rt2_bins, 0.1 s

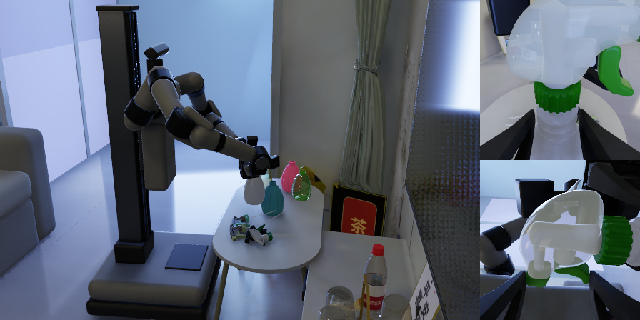R 331 -61 268, -33 94 0, 5 2 -100, 55. L 367 -37 204, 24 -97 -10, -97 -24 2, 39. Camera 501 -1749 876, -10 93 -34, 99 11 0

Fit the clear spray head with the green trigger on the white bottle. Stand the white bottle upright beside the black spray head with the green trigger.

0 128 128 125 128 128 128 141 128 127 129 127 129 128 203
